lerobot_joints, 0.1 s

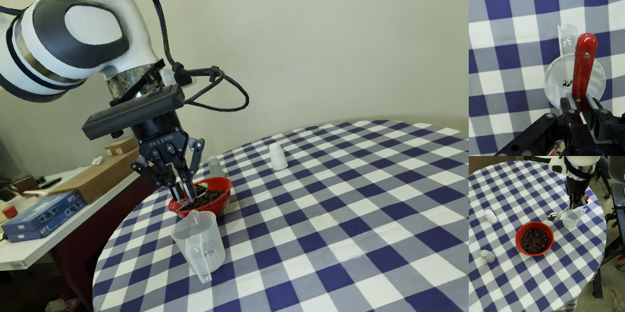R joints 30 5 -32 -146 -2 147 -27, 442 -25 139, -7 -6 -100, -47 88 -2, 14. Camera 127 -376 326, 77 56 -31, 47 -83 -31
{"j1.pos": 29.9, "j2.pos": 5.3, "j3.pos": -31.7, "j4.pos": -145.6, "j5.pos": -2.2, "j6.pos": 146.7, "j7.pos": -27.4, "grip.pos": 16}

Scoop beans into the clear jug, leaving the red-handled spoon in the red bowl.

{"j1.pos": 29.2, "j2.pos": -3.7, "j3.pos": -34.1, "j4.pos": -152.4, "j5.pos": -10.5, "j6.pos": 142.9, "j7.pos": -20.2, "grip.pos": 0}
